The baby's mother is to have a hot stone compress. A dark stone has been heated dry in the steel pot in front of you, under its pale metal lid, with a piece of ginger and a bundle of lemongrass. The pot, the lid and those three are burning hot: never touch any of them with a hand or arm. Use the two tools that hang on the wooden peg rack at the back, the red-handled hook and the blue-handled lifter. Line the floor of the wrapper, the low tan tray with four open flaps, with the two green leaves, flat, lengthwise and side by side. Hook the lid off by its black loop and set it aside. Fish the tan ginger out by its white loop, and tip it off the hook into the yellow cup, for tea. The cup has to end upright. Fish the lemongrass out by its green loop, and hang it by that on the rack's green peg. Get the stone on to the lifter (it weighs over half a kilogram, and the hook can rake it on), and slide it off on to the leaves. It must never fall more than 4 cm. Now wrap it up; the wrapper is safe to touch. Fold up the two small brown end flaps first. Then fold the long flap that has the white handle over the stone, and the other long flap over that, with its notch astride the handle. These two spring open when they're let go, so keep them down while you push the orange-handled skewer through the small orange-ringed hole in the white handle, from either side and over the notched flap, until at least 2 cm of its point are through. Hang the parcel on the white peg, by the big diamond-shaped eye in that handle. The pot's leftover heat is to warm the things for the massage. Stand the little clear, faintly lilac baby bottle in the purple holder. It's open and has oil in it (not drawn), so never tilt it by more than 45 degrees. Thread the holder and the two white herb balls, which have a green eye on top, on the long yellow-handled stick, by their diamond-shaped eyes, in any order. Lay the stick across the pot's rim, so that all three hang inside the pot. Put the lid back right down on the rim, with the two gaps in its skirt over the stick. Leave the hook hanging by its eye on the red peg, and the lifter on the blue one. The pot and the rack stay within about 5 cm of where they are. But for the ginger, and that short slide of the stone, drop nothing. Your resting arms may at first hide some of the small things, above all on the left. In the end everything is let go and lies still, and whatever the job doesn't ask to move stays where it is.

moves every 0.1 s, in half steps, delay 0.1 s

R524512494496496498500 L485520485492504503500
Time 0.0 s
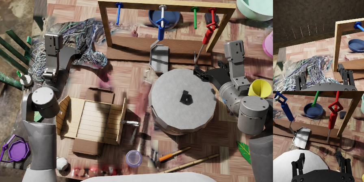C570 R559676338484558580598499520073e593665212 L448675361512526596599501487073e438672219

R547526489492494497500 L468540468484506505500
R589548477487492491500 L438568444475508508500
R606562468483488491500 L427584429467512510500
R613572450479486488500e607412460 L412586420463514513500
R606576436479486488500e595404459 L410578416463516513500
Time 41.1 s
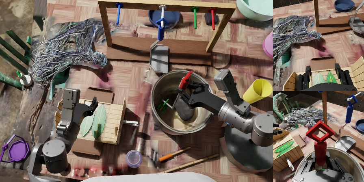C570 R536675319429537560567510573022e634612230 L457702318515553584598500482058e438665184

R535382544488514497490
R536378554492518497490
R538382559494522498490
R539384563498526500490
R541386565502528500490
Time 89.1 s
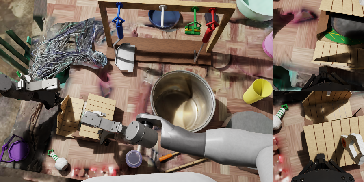C570 R465724291440578518528500596000e581652264 L429731324557582508513501401000e397625256

R472510502500500502500 L534474494500506496500
R476510502502500504500 L536476493500506498500
R486508497 L538480493500506498500
R496506494 L540484493502506496500
R500504494 L540488493502504496500
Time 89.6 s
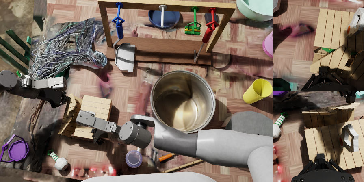C570 R460725292438576519529499596000e577654264 L438725323559580505508500400000e395621256

R500504494 L539490491500504496500
R500504494 L541494491500506496500
R500504494 L542498493500506496500
R500504494 L540502493500506496500
R502502496 L534504494
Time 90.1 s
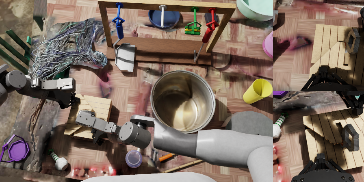C570 R459725292438576519529500596000e577654264 L447723321562578503504500400000e395621256

L527508492500504498500
L525510492e506518500
L523512492500504498500e508518499
L522512492
L512510493
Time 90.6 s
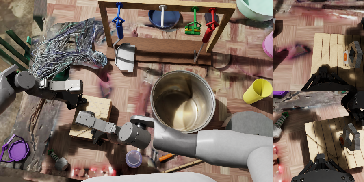C570 R459725291438576519529500596000e577654264 L454724321564577502501501400000e397623257

L505510492
L501510492
L501508492
L503508490
L501510490
L501510490
L501510490
L501508490
L501508490
L501510490
L501510490
L499510490
R512476497500500500525 L499508492
R524450494498500500525 L502506494
R541430491488510523519 L502506494
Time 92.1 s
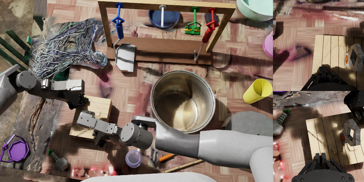C570 R462724290439578518529501596013e581653262 L455724321564577502501502400000e397624257

R557424486479518546500 L501506492
R604456470467532543500 L501506492
R627472459458540535500 L500506494
R635490456456550525500 L500506494
R634498462453556517500e596454385 L502506494
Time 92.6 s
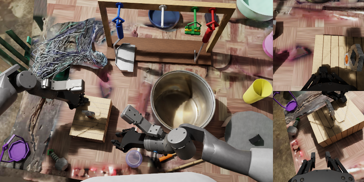C570 R485712282422560517547537580024e608648246 L455724321564577502501501400000e397624257

R616506465453558511500e571454401 L501506492
R606512472454560505500 L501506492
R588516475454560501500 L499506492
R577520480456562497500 L499506492
R561520483460562495500 L499506492
